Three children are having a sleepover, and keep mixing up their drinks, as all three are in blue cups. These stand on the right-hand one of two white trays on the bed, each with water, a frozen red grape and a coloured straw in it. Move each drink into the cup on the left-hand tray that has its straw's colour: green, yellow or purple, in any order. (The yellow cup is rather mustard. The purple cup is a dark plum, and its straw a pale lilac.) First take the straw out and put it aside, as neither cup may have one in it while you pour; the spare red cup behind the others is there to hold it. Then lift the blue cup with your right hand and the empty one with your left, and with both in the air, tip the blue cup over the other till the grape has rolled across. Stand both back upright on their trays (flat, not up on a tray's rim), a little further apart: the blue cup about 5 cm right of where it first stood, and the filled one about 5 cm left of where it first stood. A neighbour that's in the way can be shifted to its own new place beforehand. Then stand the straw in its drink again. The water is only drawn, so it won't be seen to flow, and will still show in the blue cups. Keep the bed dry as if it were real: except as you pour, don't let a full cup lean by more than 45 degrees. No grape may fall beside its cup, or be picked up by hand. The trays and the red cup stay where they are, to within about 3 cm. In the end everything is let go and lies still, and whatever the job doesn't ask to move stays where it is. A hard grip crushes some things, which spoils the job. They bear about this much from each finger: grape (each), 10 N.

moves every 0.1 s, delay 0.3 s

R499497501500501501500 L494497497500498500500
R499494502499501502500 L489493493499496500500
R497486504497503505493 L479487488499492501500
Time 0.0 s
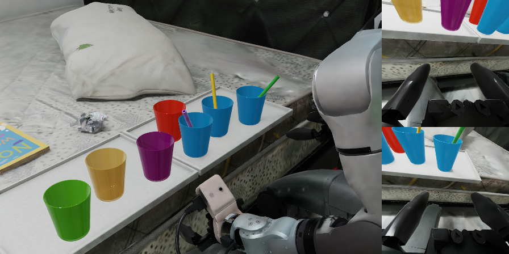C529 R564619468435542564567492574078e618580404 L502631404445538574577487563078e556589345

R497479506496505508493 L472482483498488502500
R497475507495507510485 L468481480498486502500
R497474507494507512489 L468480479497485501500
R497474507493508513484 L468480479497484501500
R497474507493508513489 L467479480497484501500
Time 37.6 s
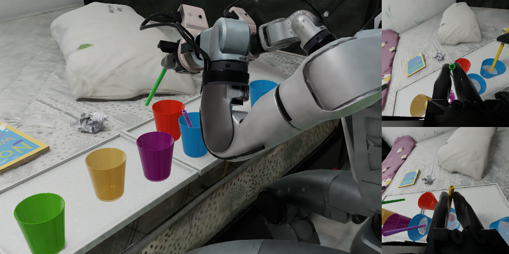C529 R513583484424545547562528573008e577574437 L488570443450542575586528542008e514575381

R494480492506497504493 L485499466504496493493
R490484490508496504493 L483499466504495493493
R487488488509496504493 L483500466504494493493
R485490487510496505493 L483501465504493494493
R484492486510496505493 L482501465504493494493e499496462
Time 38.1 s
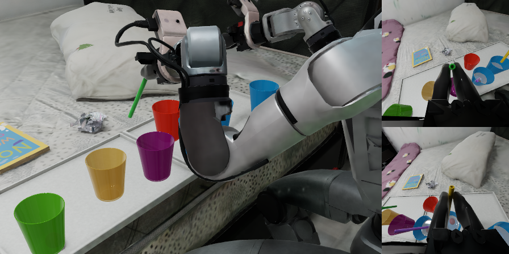C529 R512574481421538548559524577008e577574437 L480569427447543574585519550008e509574367

R483494486511496505493 L481501465504492494493e501494460
R483495486511497505493 L482500466506492493493
R483496486511497505493 L482501467507491493493
R483497487510498504493 L479499465506489495493
R483498487510498504493 L478499464506488495493e508493471
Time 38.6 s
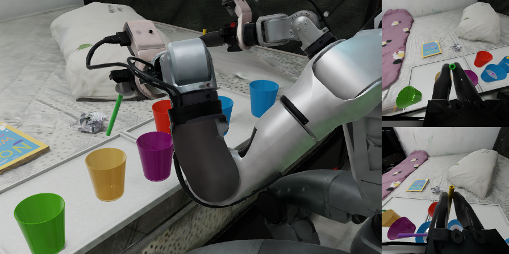C529 R505570475416524548552516584008e577576435 L471569411442544568579511561008e509573353

R483499487510498504493 L478500462505487495493e508492471
R483501487510498504493 L479500463506487495493
R483502487509498504493 L479499465507487495493
R487504489506499503493 L477500462507486496493
R492504493504500501493 L478501462505486496493
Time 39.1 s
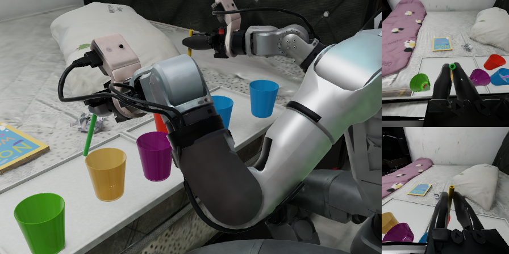C529 R497568469413511547548506588008e577577432 L463570395434544561568501574008e512572341

R496502496 L484500472503489498493
R498502499 L487501477503491498493
L488502477502492498493e504495490
L488503477502492497493e504495490
L490502481502493498493
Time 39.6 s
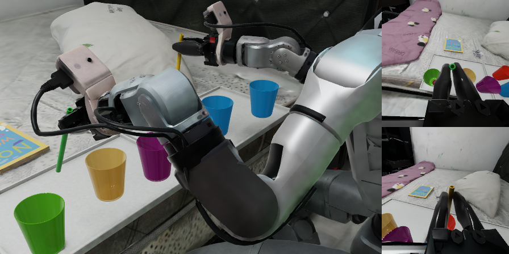C529 R493569465411505546546501589008e575577430 L455570382426543552554491584008e515572337

L494500489503496499493
L495501490501497499493
L495502490501497499493
L495503488500496499493
L495502488500496499493
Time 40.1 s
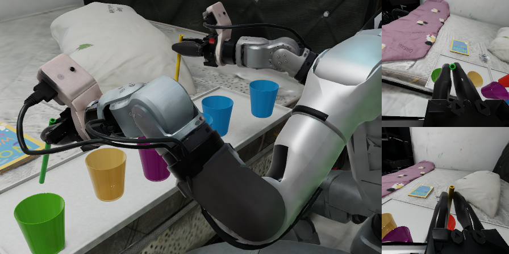C529 R492569465411505546546500589008e575577430 L451571376422542546546488588008e516571335

L495503489500497498493
L495503489501497498493
L496502490
L497501493
L499501495
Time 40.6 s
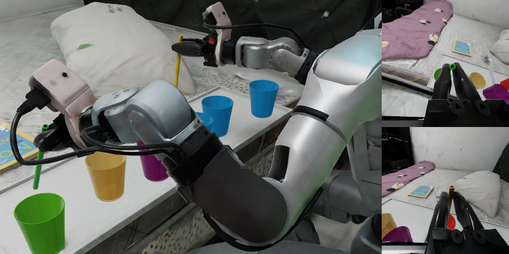C529 R492569465411505546546500589008e575577430 L449572373421543544542486590008e516571335

L499500496
L500500496
L500501496
L500501497
L500500499
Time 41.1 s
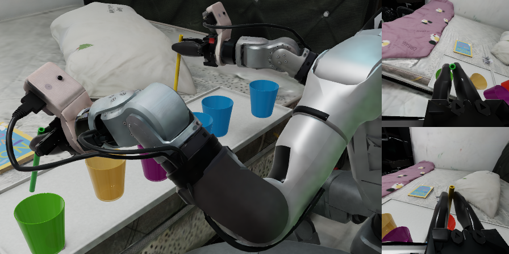C529 R492569465411505546546500589008e575577430 L449572371421543543541485590008e516571334

hold
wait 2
R500507500 L500507501
R500514500 L500514501
R499526499499500499493 L501526502
R499535497 L501535502
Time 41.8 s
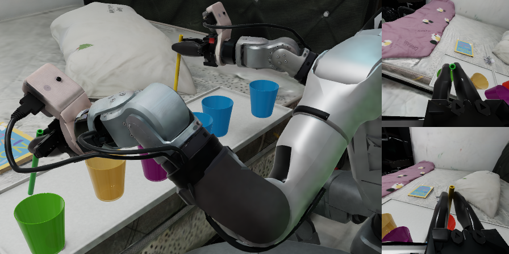C529 R492569465412505546546501589008e575577429 L448572370421543543540485590008e517571334

R499539497 L500537502
R499539497 L499536502
R499534497 L499532501
R500530498 L500529501
R500521498 L500520501
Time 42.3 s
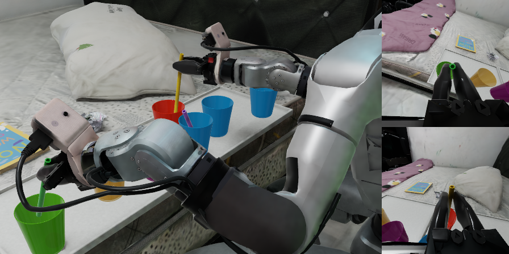C529 R493581466412506548548501588008e576579427 L449585371421544543540484590008e522576334

R499514498 L500514501
R499507497500499499529 L500507501499500501529
R500503498500499499529 L501504501499500501529
R500501498500499500521 L501502501499501500522
R500501498 L501502501
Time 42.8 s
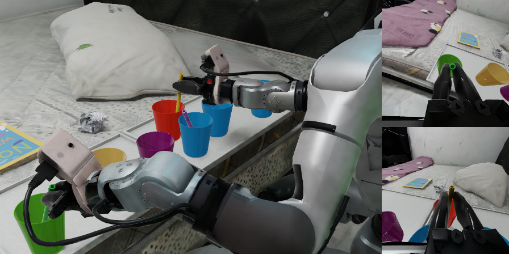C529 R492591466412506547548501588011e575579426 L449595371420543542540485590011e525579334

R500502498 L501502501
R500502499 L502502501
R500502499
R505501496500500499500 L507497498
R510499494499501498500 L512493495499501501500
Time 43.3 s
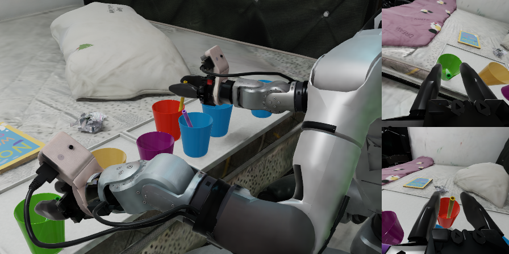C529 R492591465412506547547501588036e575579426 L449595371420543543540485590036e525579334

R519495491499501498500 L518493492500503501500
R525492490499502497500 L522494493500504502500
R529495491499502496509 L521505502500506502510
R529497492498502495509 L518513512500507504510
R530502495497503494520 L516517522499508504522
